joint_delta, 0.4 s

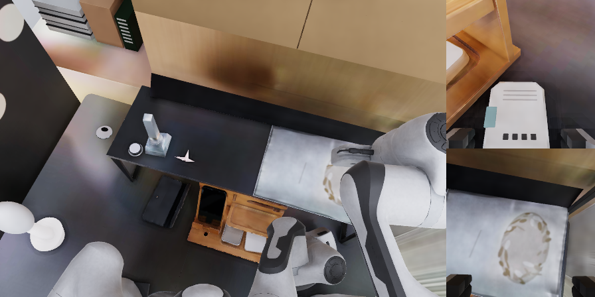R joints -1 -52 1 -152 0 114 45, 330 -313 433, 23 -1 -97, -2 -100 0, 78. L joints -112 51 40 -115 -8 149 -56, 231 -218 16, 41 20 -89, 43 -90 -1, 66. Camera 8 6 1133, 43 2 -90, 8 -100 1

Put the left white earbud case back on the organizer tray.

R500500500500500500500501 L496496502496501499498487
